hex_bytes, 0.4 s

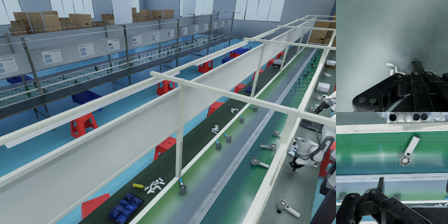R 1542 1057 1830, -36 89 27, -64 -2 -77, 88. L 1206 1423 1391, 0 100 -1, -99 0 17, 2. Camera 1449, 0 49 87, 100 0 0

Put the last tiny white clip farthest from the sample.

8008008008008008000007FA8077CF800800800FFF
